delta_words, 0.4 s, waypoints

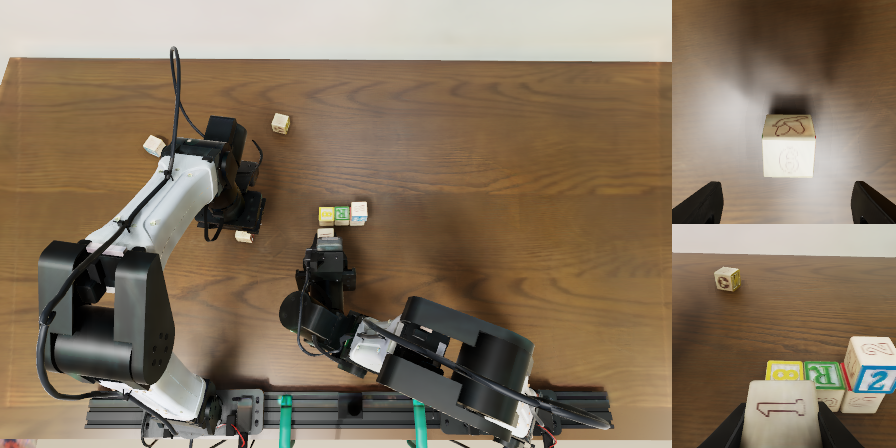R -12 719 225, -2 24 97, 100 -2 3, 30. L -175 724 257, -1 100 0, 99 1 -12, 60. Camera 790, 1 94 34, 100 -1 0

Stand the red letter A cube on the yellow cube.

R left 11 up 9 away 25 tipleft 1 close 12 L down 12 near 1 tipaway 0 open 1
